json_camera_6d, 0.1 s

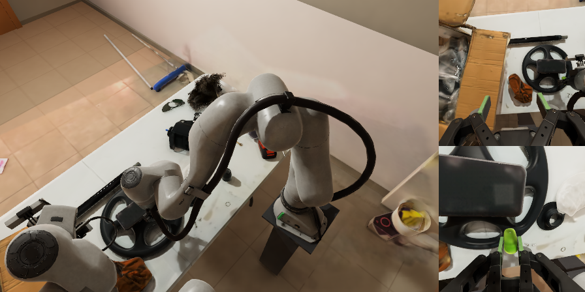R -218 261 1090, 10 50 86, 65 -69 33, 29. L -399 262 715, -36 30 88, 66 -59 47, 90. Camera 1125, 0 -60 -80
{"right": {"position": [-0.218, 0.261, 1.090], "rotation": [-0.757, -0.522, 0.394, 0.646, -0.690, 0.327], "gripper": 0.029}, "left": {"position": [-0.399, 0.262, 0.715], "rotation": [-0.658, -0.753, -0.010, 0.663, -0.585, 0.466], "gripper": 0.090}}

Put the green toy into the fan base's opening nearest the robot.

{"right": {"position": [-0.226, 0.272, 1.084], "rotation": [-0.738, -0.539, 0.406, 0.667, -0.676, 0.315], "gripper": 0.000}, "left": {"position": [-0.399, 0.262, 0.715], "rotation": [-0.658, -0.753, -0.010, 0.663, -0.585, 0.466], "gripper": 0.090}}
